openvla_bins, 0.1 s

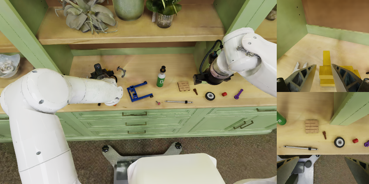R 316 -39 696, 12 23 97, 99 -11 -9, 87. L -238 -117 880, -41 -41 82, 89 -36 27, 27. Camera 809, 0 -50 -87

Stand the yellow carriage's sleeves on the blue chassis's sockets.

128 128 128 128 128 128 255 129 126 130 128 128 129 78
